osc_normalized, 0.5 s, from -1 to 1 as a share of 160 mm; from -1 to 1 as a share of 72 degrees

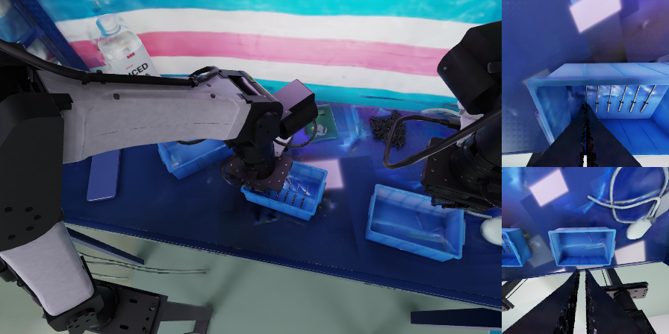R 242 -195 134, -1 -1 -100, -18 -98 1, 11. L 268 76 18, -1 0 -100, -21 -98 0, 3. Camera 48 -6 550, 43 19 -88, 20 -97 -11

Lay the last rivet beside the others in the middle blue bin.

[0.000, 0.000, 0.000, 0.000, 0.000, 0.000, 0.78, -0.002, -0.002, -0.001, -0.001, 0.002, -0.002, 0.62]
